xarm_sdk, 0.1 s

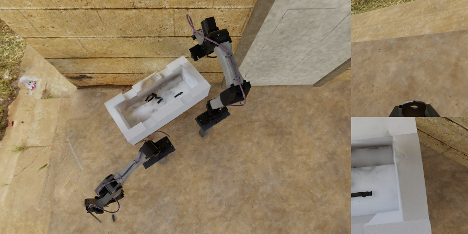R 270 -261 749, 45 -3 -89, -4 -100 1, 87. L -63 774 242, 8 95 -30, 90 -20 -39, 11. Camera -211 201 1585, 27 -17 -95, -54 -84 0
right.set_servo_cartesian([269.6, -260.6, 748.5, 179.4, -26.5, -2.2])
right.set_gripper_position(827)
left.set_servo_cartesian([-63.5, 773.8, 241.9, -127.3, -60.6, 28.6])
left.set_gripper_position(103)

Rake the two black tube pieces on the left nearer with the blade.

right.set_servo_cartesian([269.6, -260.4, 748.8, 179.4, -26.5, -2.2])
right.set_gripper_position(830)
left.set_servo_cartesian([-64.0, 763.5, 249.6, -125.1, -60.2, 25.2])
left.set_gripper_position(0)
